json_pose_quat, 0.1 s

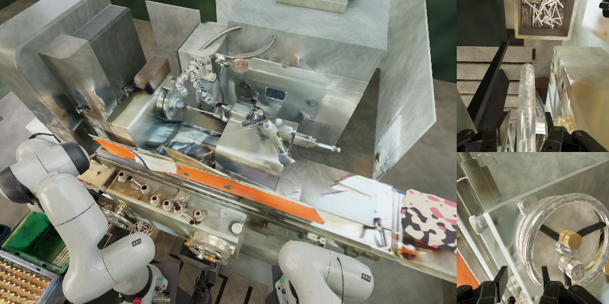R 69 54 -17, 95 -14 -29, -20 45 -87, 44. L 336 631 -50, -10 -44 -89, 95 -30 4, 48. Camera -146 -50 1169, 57 2 -82, 2 -100 -2
{"right": {"position": [0.069, 0.054, -0.017], "rotation": [0.477, -0.383, 0.706, -0.357], "gripper": 0.044}, "left": {"position": [0.336, 0.631, -0.050], "rotation": [0.151, 0.787, 0.572, -0.175], "gripper": 0.048}}

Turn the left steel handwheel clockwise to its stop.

{"left": {"rotation": [0.148, 0.788, 0.572, -0.173], "gripper": 0.019}}
